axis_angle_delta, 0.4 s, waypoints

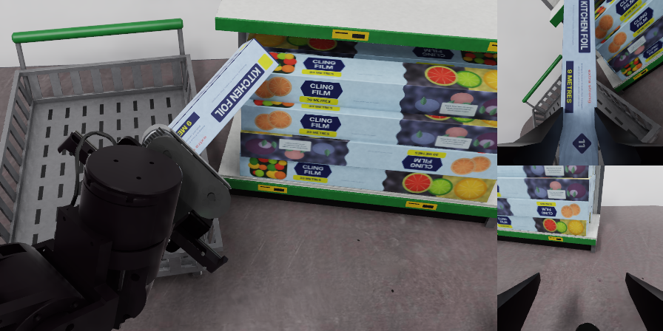R 240 -314 111, 97 -4 -26, -4 -100 -1, 92. L 355 68 223, 94 -16 -31, -33 -67 -66, 32. Camera -48 18 617, 71 -6 -70, -8 -100 0

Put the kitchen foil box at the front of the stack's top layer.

left position: -0.3 -8.3 0.5; rotation: 0.50 -0.57 -0.66 28.5; gripper: 0.0
